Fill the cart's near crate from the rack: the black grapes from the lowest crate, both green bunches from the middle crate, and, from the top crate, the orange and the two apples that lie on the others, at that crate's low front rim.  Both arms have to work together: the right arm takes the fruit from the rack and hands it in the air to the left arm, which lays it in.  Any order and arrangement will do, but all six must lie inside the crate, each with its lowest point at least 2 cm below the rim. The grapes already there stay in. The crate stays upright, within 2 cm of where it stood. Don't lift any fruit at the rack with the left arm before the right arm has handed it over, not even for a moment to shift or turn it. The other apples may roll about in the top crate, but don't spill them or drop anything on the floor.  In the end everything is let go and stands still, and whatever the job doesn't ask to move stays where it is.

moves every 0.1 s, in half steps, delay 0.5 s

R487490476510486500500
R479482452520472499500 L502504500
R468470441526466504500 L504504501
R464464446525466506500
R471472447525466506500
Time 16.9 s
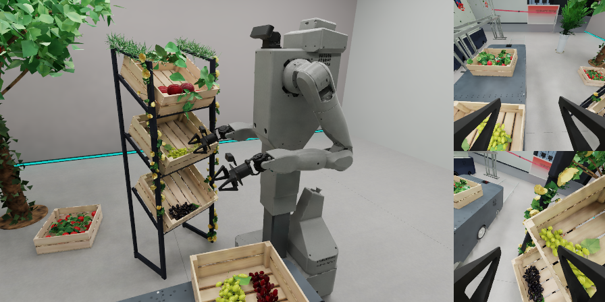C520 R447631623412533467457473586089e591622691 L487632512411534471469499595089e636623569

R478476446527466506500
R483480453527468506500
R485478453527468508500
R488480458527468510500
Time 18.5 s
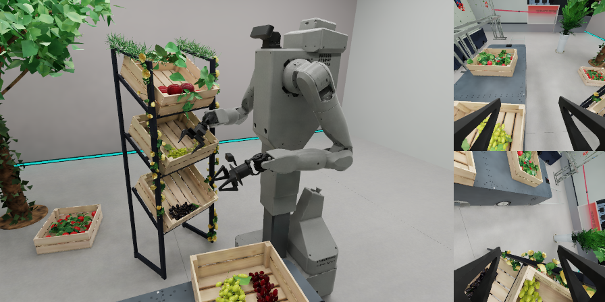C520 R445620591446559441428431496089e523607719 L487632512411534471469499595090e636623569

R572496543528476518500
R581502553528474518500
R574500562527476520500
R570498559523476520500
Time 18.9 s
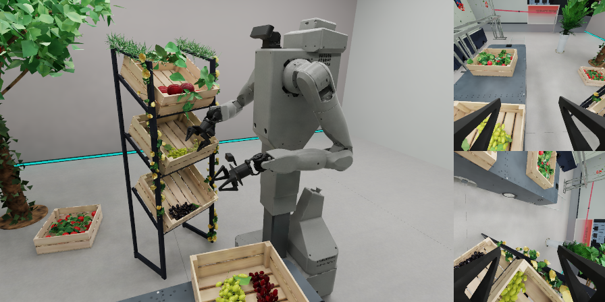C520 R453617594448566445440426469089e515596726 L487632512411534471469499595090e636623569

R569498555520476517500
R565498552516478513500
R561498552513480510500
R556496547507484509500
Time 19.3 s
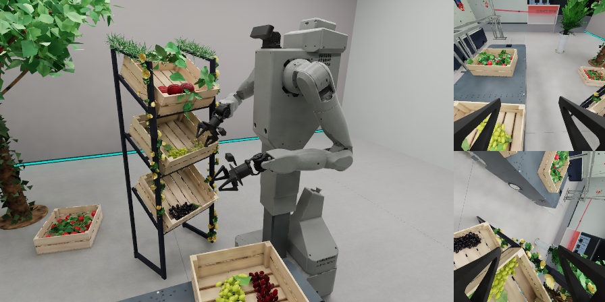C520 R465614602446567449458426447089e515585736 L487632512411534471469499595090e636623569

R556498547503486507500
R552498544498490502500
R548496544494494497500
R546496543493500495500
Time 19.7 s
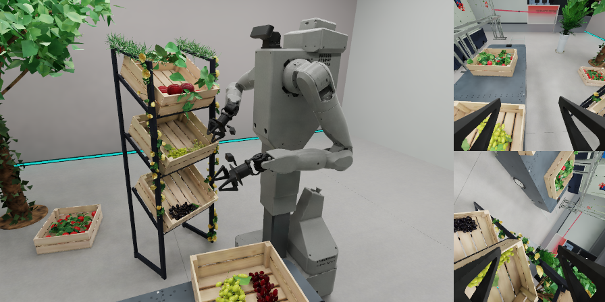C520 R475613611445566449475428435089e516570746 L487632512411534471469499595090e636623569

R546494543491502493500
R540490542487504490500
R534486543488506488500
R526480544488508486500
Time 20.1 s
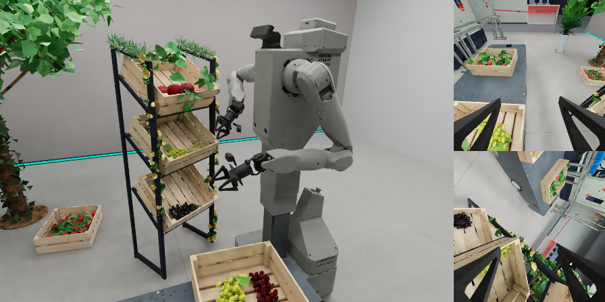C520 R485609618446560442488426434089e518548754 L487632512411534471469499595090e636623569

R520474541488510486500
R505466535488508486500
R494460527488506484500
R476456525492506483500
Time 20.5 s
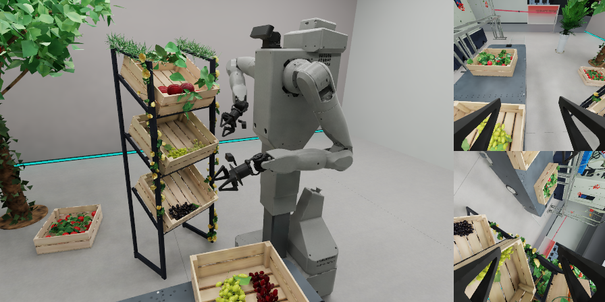C520 R492606625447556436484420443089e518527756 L487632512411534471469499595090e636623569

R466452521494504483500
R461446518496504483500
R457440518496504483500e547390467
R454436521501504482500e558390462
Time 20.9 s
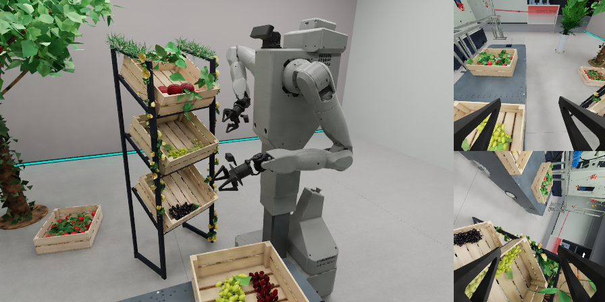C520 R496601632449555434471417453089e519506754 L487632512411534471469499595090e636623569

R456434526505506481500
R453424531511508481500
R451414531513510484500
R454412536517512482500e597410448
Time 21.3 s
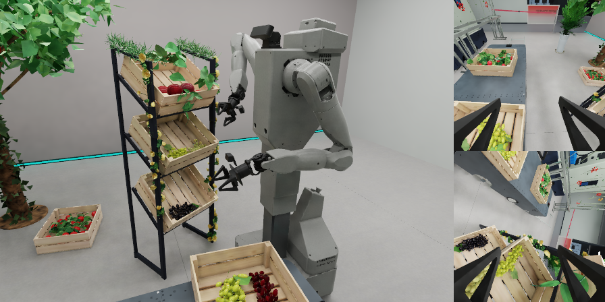C520 R490592635455558432459419458089e526485750 L487632512411534471469499595090e636623569

R454408538520516485500
R454406540522520485500
R454408540524522485500
R448414539526524486500
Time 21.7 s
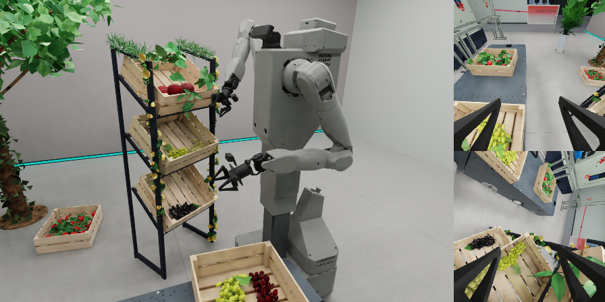C520 R483579639462566435446427458089e538467743 L487632512411534471469499595090e636623569

R442422538526526486500
R436430533525530483500e494454443
R433438530525532481500e472456443
R430444524523532481500
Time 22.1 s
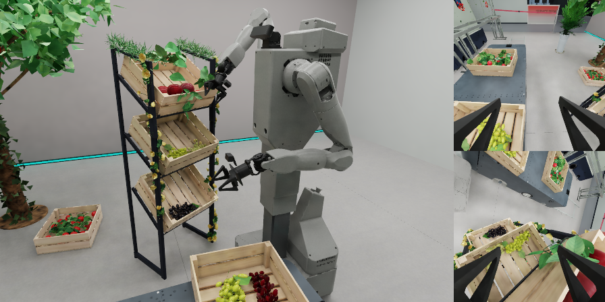C520 R475562645465579449432441455089e554452733 L487632512411534471469499595090e636623569

R426448521523532483500
R427448517523532483500
R427450513523532483500
R454474507514520490500
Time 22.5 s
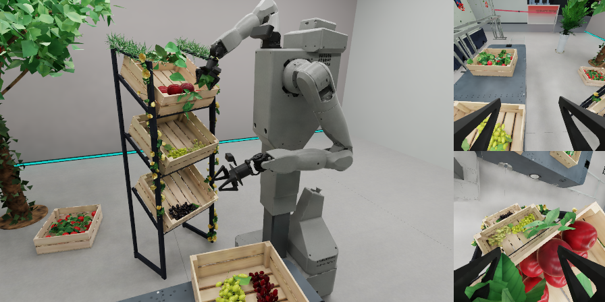C520 R464546651466590471419457460089e559441720 L487632512411534471469499595090e636623569

R481498503507508497500e478494485
R506512501e493504509
R506508501
R504506501
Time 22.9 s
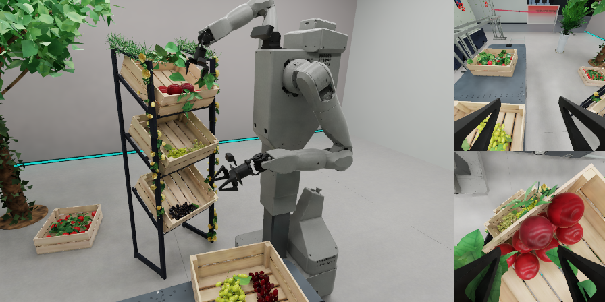C520 R450533655473596491408471474089e551433707 L487632512411534471469499595090e636623569

R504504501
R502504498
hold
hold
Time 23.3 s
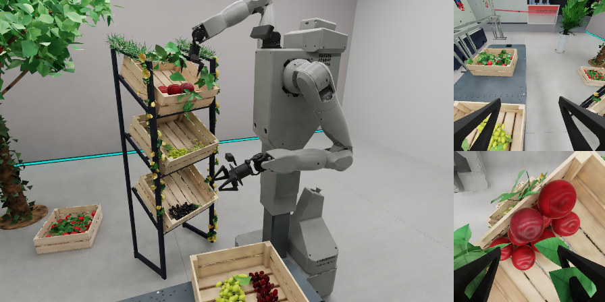C520 R445531655474597498406475479089e546431701 L487632512411534471469499595090e636623569

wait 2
R496524497
R492548497
R489572494
R489584492
R488574496e437522519
R492560499e446524520
R490548497
R490544497
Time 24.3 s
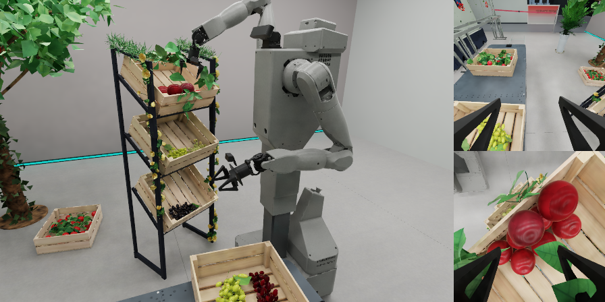C520 R444536654474596497406474479089e542431702 L487632512411534471469499595090e636623569

R492526499
R498514500
R500502500500500500479
R500500500500500500479
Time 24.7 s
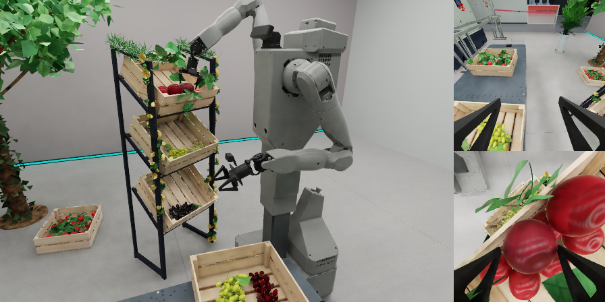C520 R442549654475597497405475479089e531435704 L487632512411534471469499595090e636623569

R500500500500500500485
R500500500500500500486
R498500500500500500486
hold
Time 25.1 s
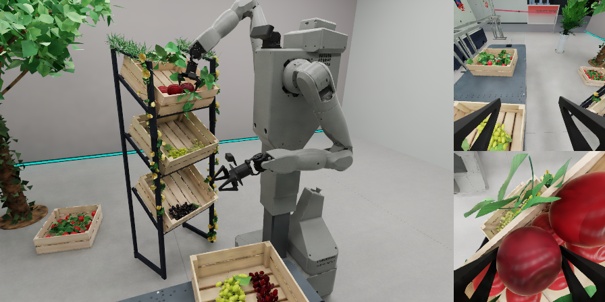C520 R441554654475597497405475479086e527436704 L487632512411534471469499595090e636623569

R502482500 L501488508491504503500
R504462501 L502478512481510505500
R508436499 L507466519471516508500
R507418497 L511458524464520509500
R532428472498492502490e561492513 L510454526462522509500
R562446451496488499490e556498518 L510454528462522509500
R589480432495484493490 L510452528462522510500
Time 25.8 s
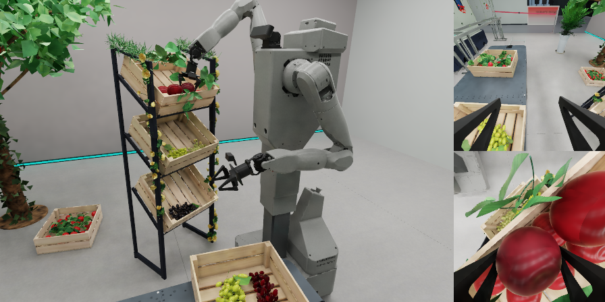C520 R441554654476597497405476479083e527436704 L487632512411533470469500595090e636623569

R596504425494482489490 L510452530462522510500
R576522410494476487490 L510454528460520510500
R558538399492474485490e429514500 L510454528460520510500
R532548406492474483490e400520493 L510454530462522510500
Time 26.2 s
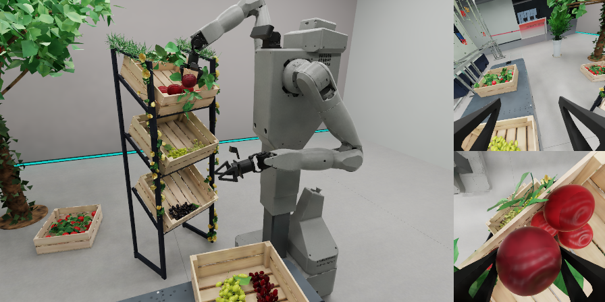C520 R447540651477597497406477476083e537434705 L489622517405520476481524595090e645620558

R514552419492478483490 L510454528462522510500
R500550429494482485490 L508452527462522510500
R497544425494480487490 L508450527462520510500
R497544427494480487490e405524459 L510450530462520510500
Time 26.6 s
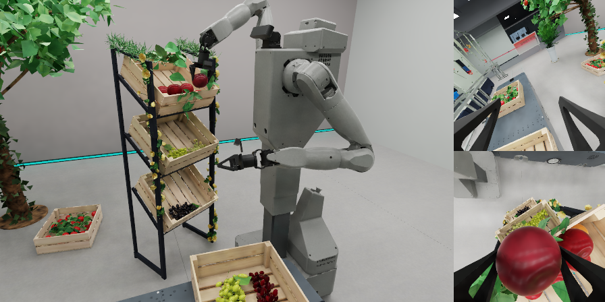C520 R464540634484598490409482463083e539434706 L490613522401508487492548587090e651616547

R495546428496480487490e405528458 L510452530462522510500
R497546427494480487490 L510452528462522510500
R497548425494480487490 L508452527460520510500
R497548427494480487490 L510450530462522512500
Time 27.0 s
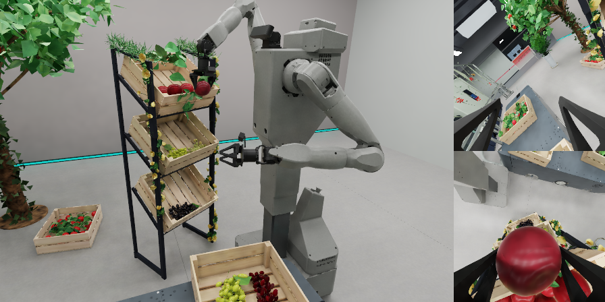C520 R467548620495599484414488451083e523437703 L491605527400500499499566575090e654612536

R497548425496478487490 L510450530462522512500
R495548422496478487490 L508452527460522510500
R495550422496478487490e419548433 L509452532462522510500
R497552423496478485490e419556433 L500456530466520511500
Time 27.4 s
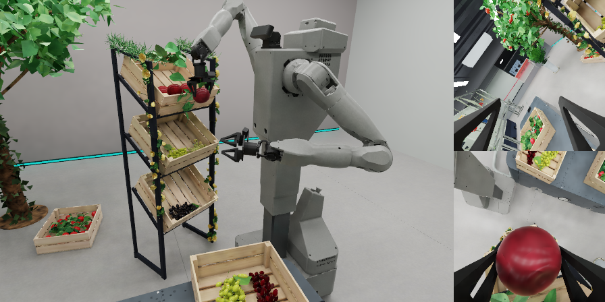C520 R467556603508597479421493438083e504442694 L493595534401494515503586552090e655606522

R500554419494478485490 L492462529470516510500
R496556417494476485490 L476474527477512507500
R501556415496474485490 L465482529483510506500
R503554413496476485490 L458486526487508506500
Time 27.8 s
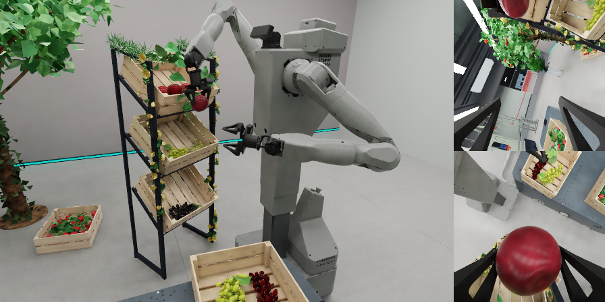C520 R467563587519595477431496428083e490448681 L495586539405493531502596527090e654601510

R501556413494476487490 L454482521487506506500
R502538446497484491490 L470490510491504503500
R503522480501494496490e493510465 L488490500
R504506501e506492485 L499498496
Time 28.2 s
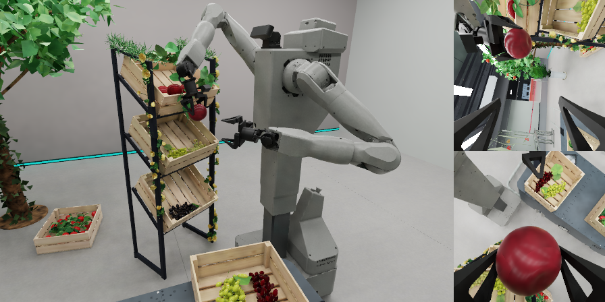C520 R466570574530592476441498419083e478456670 L494580544409495540499599510090e649599501

R496496499
R499496496
R499498496
R499498496
